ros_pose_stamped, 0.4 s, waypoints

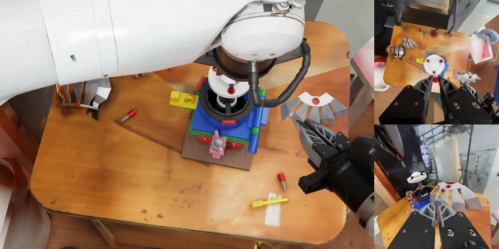R 396 -167 177, 82 49 -29, 45 -87 -20, 1. L 440 -60 287, 23 -4 -97, 0 -100 4, 11. Camera 95 19 924, 39 -1 -92, -2 -100 0
right_pose: {position: {x: 0.3960, y: -0.1671, z: 0.1772}, orientation: {x: -0.793, y: -0.130, z: -0.554, w: 0.218}}
right_gripper: {position: 0.0014}
left_pose: {position: {x: 0.4404, y: -0.0596, z: 0.2871}, orientation: {x: 0.993, y: 0.000, z: 0.117, w: 0.022}}
left_gripper: {position: 0.0105}

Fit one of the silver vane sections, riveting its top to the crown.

right_pose: {position: {x: 0.3791, y: -0.1508, z: 0.1841}, orientation: {x: -0.786, y: -0.134, z: -0.561, w: 0.224}}
right_gripper: {position: 0.0000}
left_pose: {position: {x: 0.4470, y: -0.0586, z: 0.2728}, orientation: {x: 0.993, y: 0.000, z: 0.114, w: -0.013}}
left_gripper: {position: 0.0000}
